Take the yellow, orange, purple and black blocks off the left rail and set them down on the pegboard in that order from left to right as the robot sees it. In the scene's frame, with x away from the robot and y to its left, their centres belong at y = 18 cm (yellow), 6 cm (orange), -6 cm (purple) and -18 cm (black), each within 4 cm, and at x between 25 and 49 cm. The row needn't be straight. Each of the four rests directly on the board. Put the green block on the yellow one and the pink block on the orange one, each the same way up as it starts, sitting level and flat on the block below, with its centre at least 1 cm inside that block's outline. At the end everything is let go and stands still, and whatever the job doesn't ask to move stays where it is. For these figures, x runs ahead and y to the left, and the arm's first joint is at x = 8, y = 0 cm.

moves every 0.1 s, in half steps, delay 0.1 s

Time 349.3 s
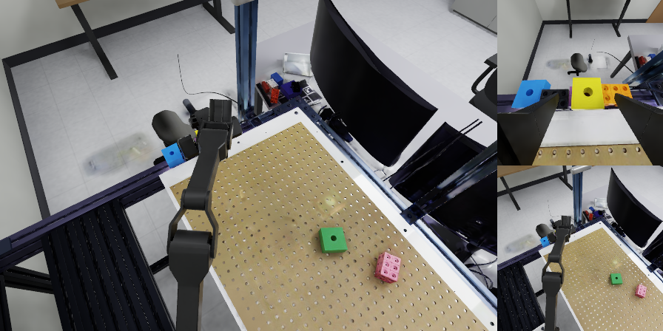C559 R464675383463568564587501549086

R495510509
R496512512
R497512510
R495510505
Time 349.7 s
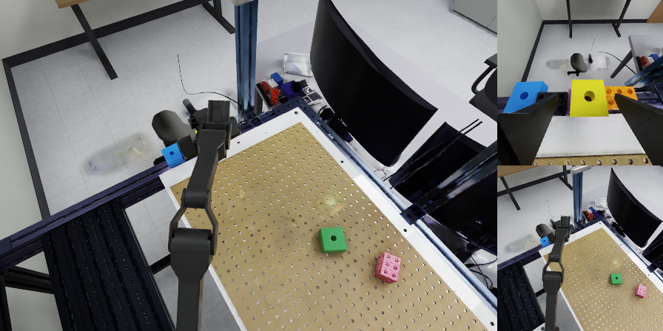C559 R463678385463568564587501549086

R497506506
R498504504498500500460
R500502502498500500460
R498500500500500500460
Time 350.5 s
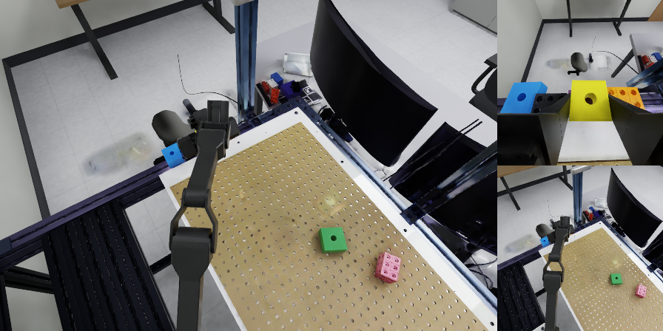C559 R462679386463568563587501549045

R502480498
R502476496
R505472493
R506478489
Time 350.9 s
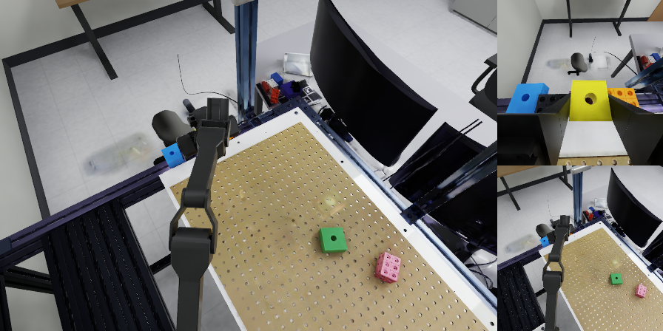C559 R463676386464568563587501549045

R508482485
R505490491
R502494498
hold
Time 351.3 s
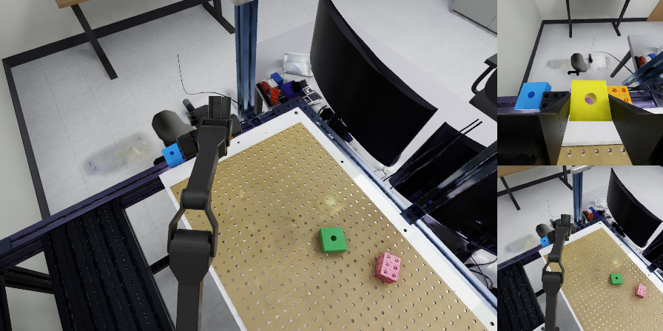C559 R464673384464568564588501548045

hold
hold
hold
R504502499500502500490
R517500494498508500490
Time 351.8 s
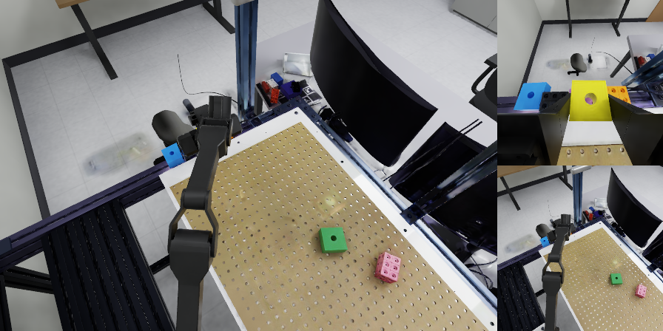C559 R464673384464568564588501548045

R534502488496516499490
R555504481494526499490
R572506473492534499490
R583508464492542501490
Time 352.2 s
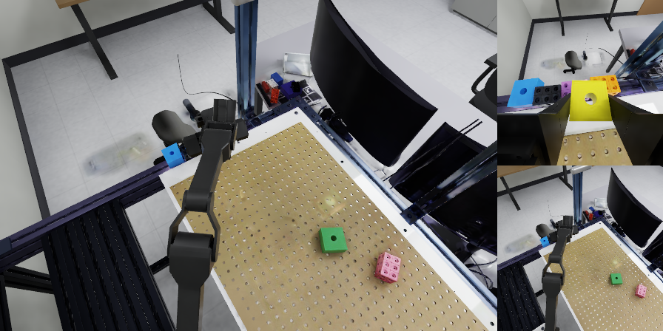C559 R472674381473571565593502537045

R593508452492548499490
R597508438492552499490
R602510427494556499490
R602514414494558499490
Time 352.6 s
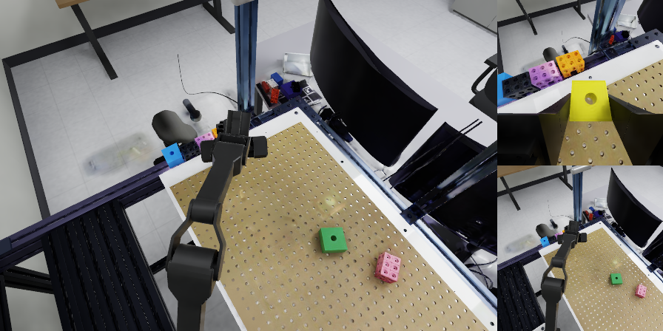C559 R489675370496574567600502504045

R599514402496560499490
R595512391498560498490
R588514384500560498490
R578512381502556496490
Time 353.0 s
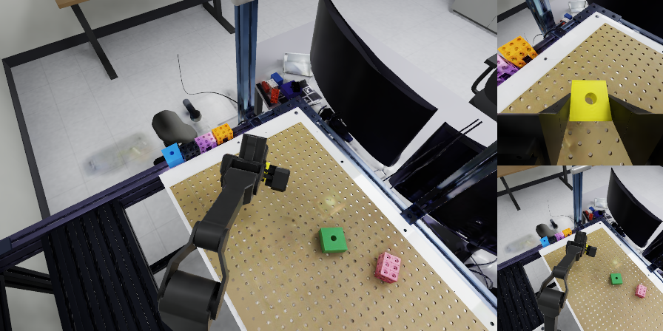C559 R508677350524576561593499464045

R568514382502554496490
R555514386502550496490
R546512393504544497490
R534510406504538497490
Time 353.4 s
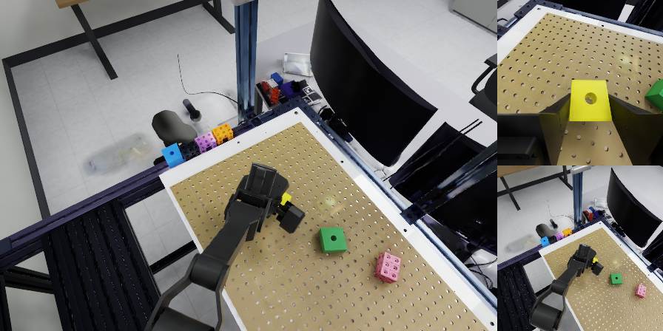C559 R521679328547574549574497433045

R526508421504532497490
R518506442504524497490
R511504465502514498490
R504498486
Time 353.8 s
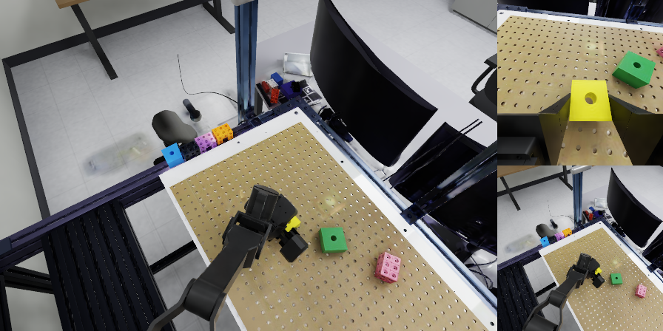C559 R525681314558571541560498420045

hold
hold
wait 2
R502510502502500498490
R501520504504500499490
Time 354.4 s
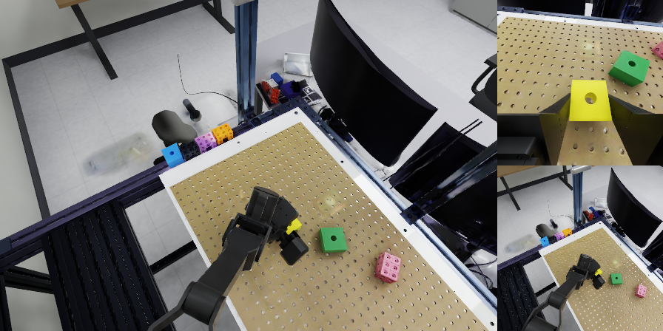C559 R526680313558571540558498419045

R499524504
R500524502
R500518502
R500512500
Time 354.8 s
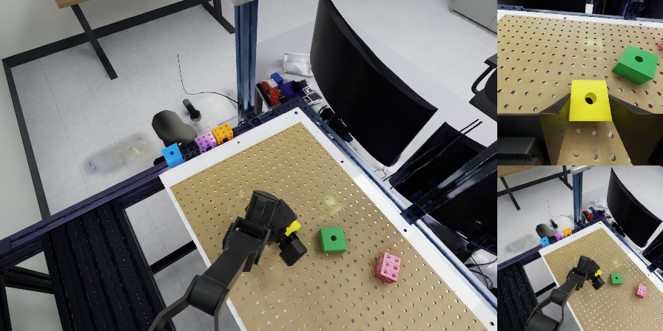C559 R526685313559569541558499419045

R500508500
R500508500
R500506500
hold
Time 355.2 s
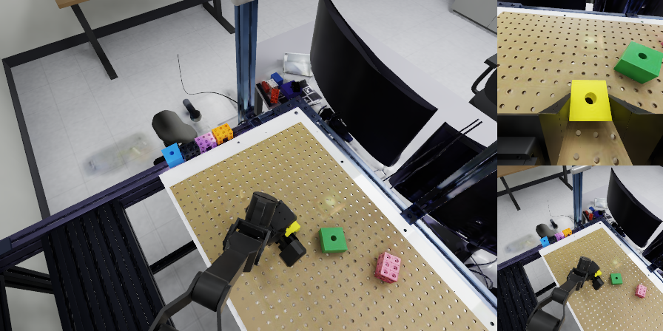C559 R526686314559569541558499419045

R500500500502500500532
R500500500502500500532
R500494502500500500530
R500488500500500500510
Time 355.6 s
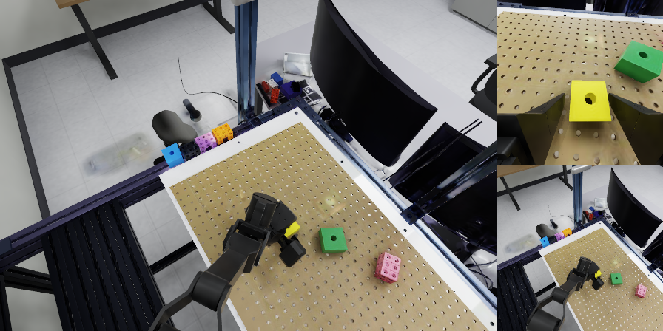C559 R526686313559569542558499419072

R500478500
R500474500
R500472502
R500472500
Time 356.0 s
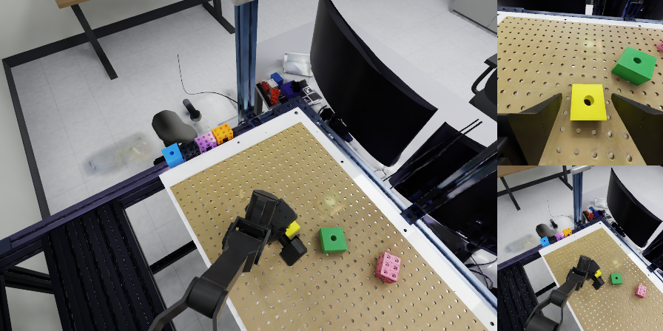C559 R526682313559569542558499419076

R500472500
R500472500
R500482502
R500494502
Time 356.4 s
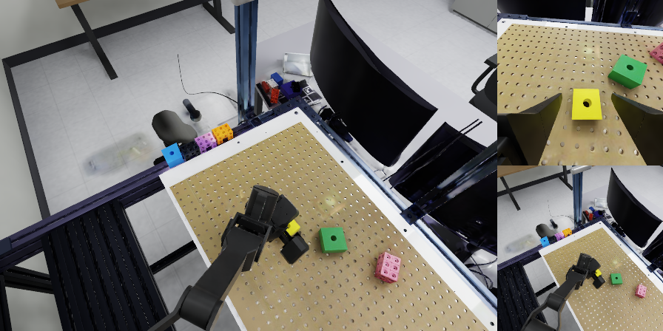C559 R526677314559569542558499419076

hold
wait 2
R499498506
R495494524502498500500
R486492547504496502500
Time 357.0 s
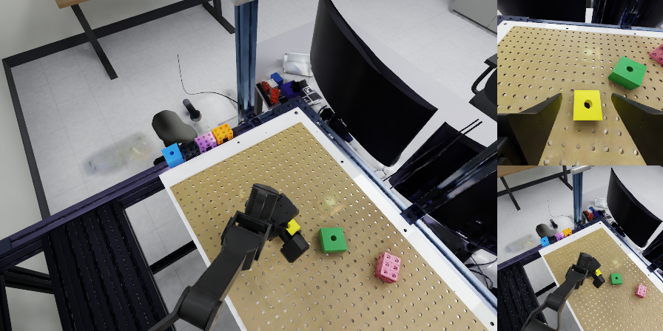C559 R526676315559569542559500419076

R477488570506494503500
R466484592507494505500
R454482607507492505500
R441484615507492507500
